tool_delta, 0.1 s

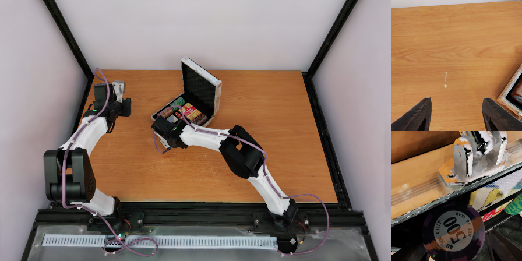R -54 904 557, 14 72 68, -61 -48 63, 50. L -303 790 615, 4 65 76, 100 2 -7, 46. Camera 952, -1 85 52, 100 1 0

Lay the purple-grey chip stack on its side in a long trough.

R498496498502502498505 L500500500500500500499
